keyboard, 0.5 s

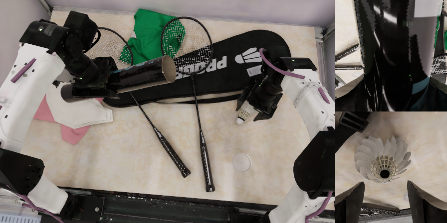R 275 725 190, -2 100 -6, 83 -2 -56, 62. L -163 600 238, 13 99 -1, 3 1 100, 62. Camera 776, -1 97 26, 100 1 0

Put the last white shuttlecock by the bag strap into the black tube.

R> f17 x1 L> x41
